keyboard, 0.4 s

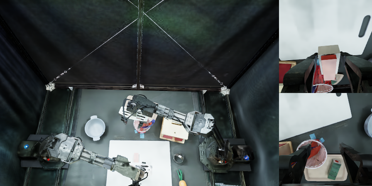R -13 1058 330, -5 98 -19, -95 1 31, 62. L 8 1090 123, -1 98 21, -100 -2 1, 37. Camera 1225, 2 90 44, 100 -2 0

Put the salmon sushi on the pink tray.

R> d15 r8 s105 q12 L> w1 x6
